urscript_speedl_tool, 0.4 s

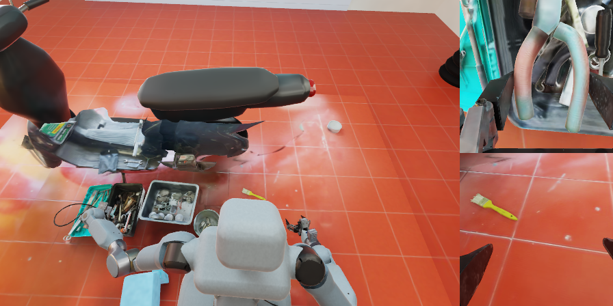R 402 1279 355, -16 58 80, 98 0 19, 101. L -784 1364 350, -26 95 17, 96 28 -9, 62. Camera 1512, 0 84 54, 100 -1 0

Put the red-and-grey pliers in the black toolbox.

speedl(in_tool([0.000, 0.000, 0.000, 0.00, 0.00, 0.00]), a=5) # right
rq_move(0) # right
speedl(in_tool([-0.012, 0.011, 0.060, 0.00, 0.02, -0.06]), a=5) # left
rq_move(203) # left
